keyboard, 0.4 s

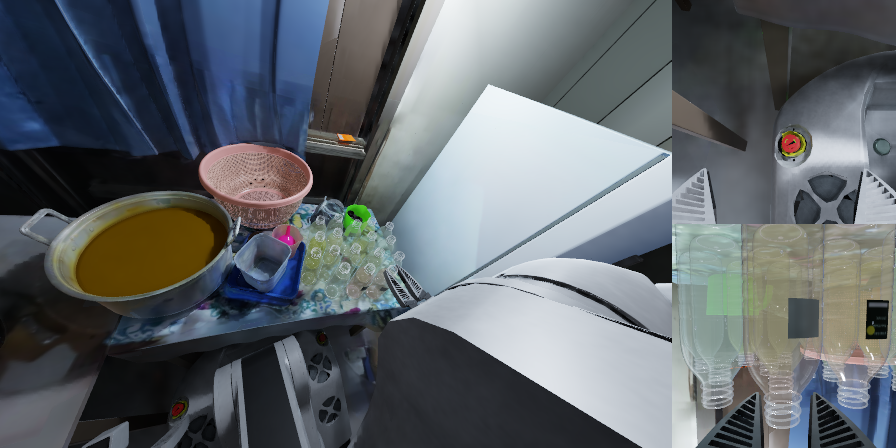R 308 478 298, -50 1 86, -86 0 -50, 40. L -259 771 -65, -15 94 31, 90 0 44, 119. Base. Head -30 50. Camera 649, 18 71 69, 97 -25 0

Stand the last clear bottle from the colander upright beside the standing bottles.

R> d6 r25 s9
